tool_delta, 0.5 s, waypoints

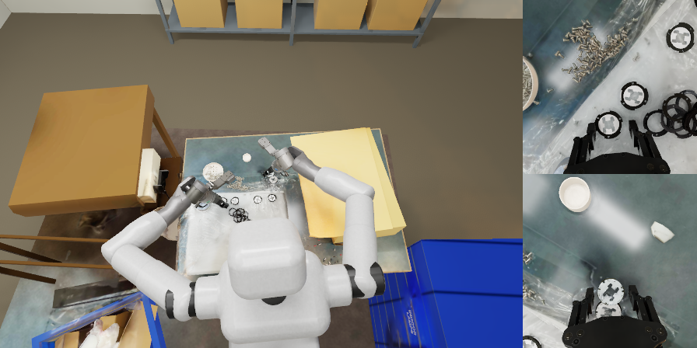R 14 1253 657, -23 93 28, 81 2 58, 50. L -202 1248 507, 25 94 24, 71 -1 -70, 47. Camera 1268, -2 89 46, 100 2 0

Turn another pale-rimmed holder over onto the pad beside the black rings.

R494499509500499500501 L513496469501501501499
